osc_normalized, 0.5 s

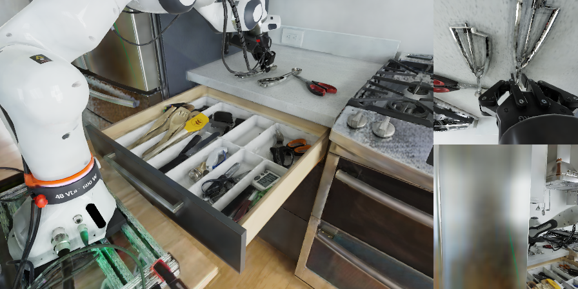R 842 125 24, 34 -6 -94, 19 98 1, 26. Camera -57 -524 409, 55 60 -58, 72 -69 -2

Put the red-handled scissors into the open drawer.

[-0.078, -0.009, 0.302, -0.063, 0.027, 0.203, 0.27]
